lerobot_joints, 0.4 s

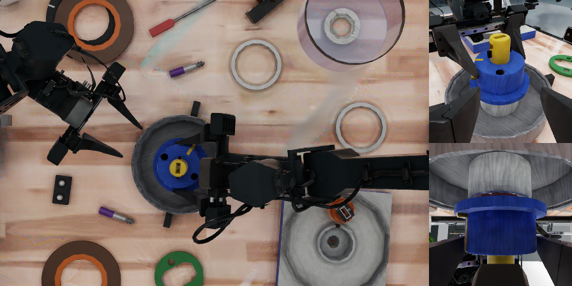R joints 7 115 55 33 9 4, -36 58 85, 5 89 -46, -100 5 -1, 74. L joints 31 81 20 24 61 34, 11 145 115, -54 -78 -31, -82 57 0, 50. Camera 4 6 856, 0 0 -100, 1 -100 0
{"right_j1.pos": 6.8, "right_j2.pos": 114.5, "right_j3.pos": 54.8, "right_j4.pos": 32.6, "right_j5.pos": 8.8, "right_j6.pos": 4.1, "right_grip.pos": 93, "left_j1.pos": 30.7, "left_j2.pos": 80.6, "left_j3.pos": 20.3, "left_j4.pos": 24.2, "left_j5.pos": 60.8, "left_j6.pos": 33.5, "left_grip.pos": 62}

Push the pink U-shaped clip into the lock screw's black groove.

{"right_j1.pos": 6.7, "right_j2.pos": 115.7, "right_j3.pos": 54.6, "right_j4.pos": 34.0, "right_j5.pos": 8.7, "right_j6.pos": 3.9, "right_grip.pos": 40, "left_j1.pos": 30.7, "left_j2.pos": 80.6, "left_j3.pos": 20.3, "left_j4.pos": 24.2, "left_j5.pos": 60.8, "left_j6.pos": 33.5, "left_grip.pos": 63}
